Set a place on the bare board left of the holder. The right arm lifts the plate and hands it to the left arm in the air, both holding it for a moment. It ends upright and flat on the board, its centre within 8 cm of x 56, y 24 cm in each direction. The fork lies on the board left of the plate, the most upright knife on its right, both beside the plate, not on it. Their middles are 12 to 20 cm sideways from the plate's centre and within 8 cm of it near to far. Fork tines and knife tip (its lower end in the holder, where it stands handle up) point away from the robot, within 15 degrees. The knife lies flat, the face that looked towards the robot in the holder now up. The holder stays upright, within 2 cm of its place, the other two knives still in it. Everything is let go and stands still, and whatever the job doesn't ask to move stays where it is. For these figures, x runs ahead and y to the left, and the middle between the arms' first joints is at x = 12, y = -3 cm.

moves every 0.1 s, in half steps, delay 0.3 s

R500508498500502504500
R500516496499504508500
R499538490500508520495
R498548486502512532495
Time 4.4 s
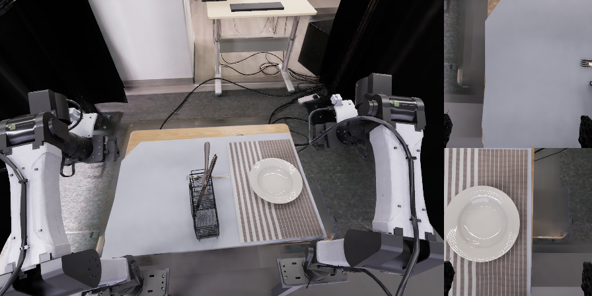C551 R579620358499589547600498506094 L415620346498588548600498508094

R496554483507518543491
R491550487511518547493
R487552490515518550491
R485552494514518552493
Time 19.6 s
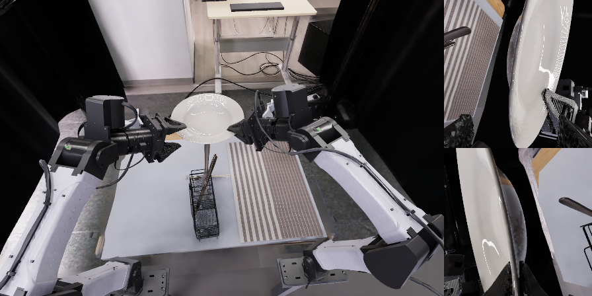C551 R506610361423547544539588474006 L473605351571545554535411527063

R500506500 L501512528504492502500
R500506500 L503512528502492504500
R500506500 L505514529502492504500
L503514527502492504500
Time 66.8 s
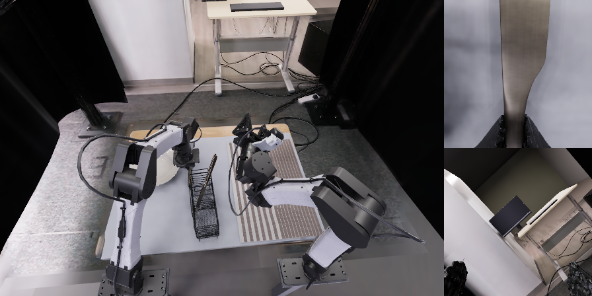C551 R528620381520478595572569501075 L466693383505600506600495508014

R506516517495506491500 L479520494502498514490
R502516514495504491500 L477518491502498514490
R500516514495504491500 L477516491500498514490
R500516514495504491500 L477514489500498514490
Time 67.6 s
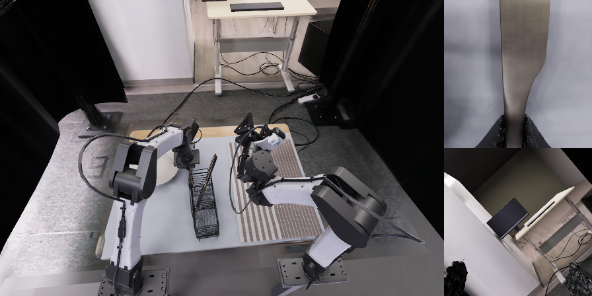C551 R530621382522478595572569499075 L466695384505600508600494507014

L486500498501498508490
L486500496501498506490
L488500497
L490500499
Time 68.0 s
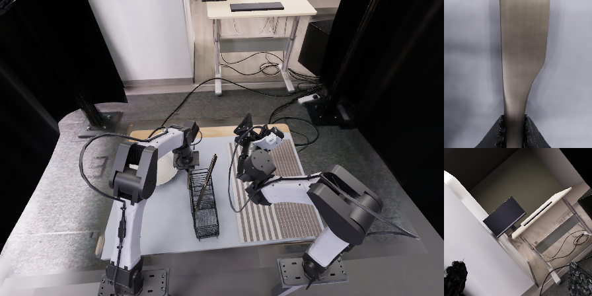C551 R530622383522479595574567497075 L465696383502600508600498507014

L498496504
L500496504
L500496504
L500496504
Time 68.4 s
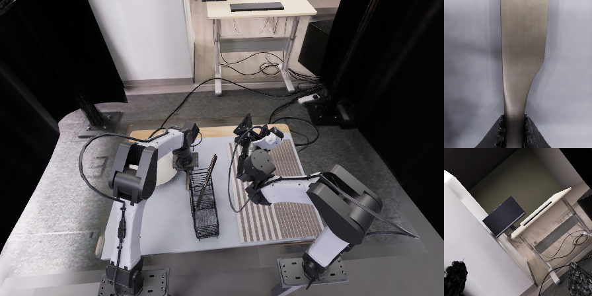C551 R530622383522479595575566497075 L463697382499600508600500507014

L502496504
L504496502
L504496502
L502496502
L502496502
L504496502
L504496502
L502496502
L502498502
L502498502
L504498500500500500514
L502498500500500500512
L502498500500500500510
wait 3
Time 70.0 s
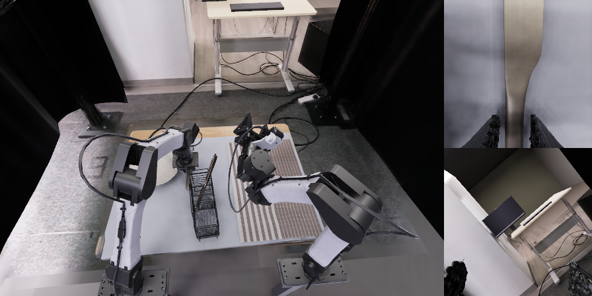C551 R530622383522479595575566497075 L463697383499600509600500507025

L500484500
L500470502
L494436499
L487406492502500498500
L459394471508500499511
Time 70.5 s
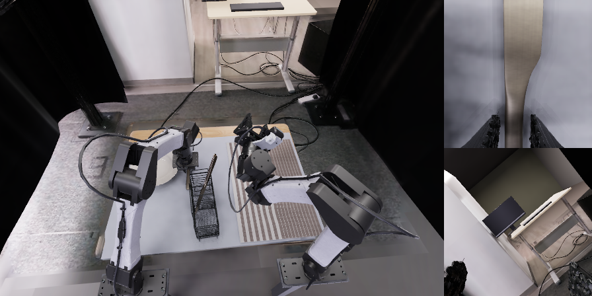C551 R530622383522479595575566497075 L463696383499600509600500507025

L433396452514500498511
L404410437518498498517
L394426436520500498511
L400434445523502496517
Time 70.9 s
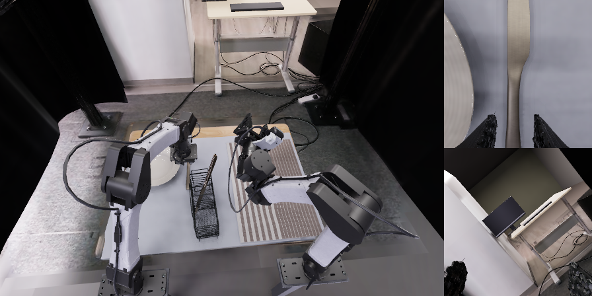C551 R530622383523479595575566497075 L462682383501599517600497508032

L407434453527506497511
L412432458529508495516
L414432458529510495511
L418432459529512493517
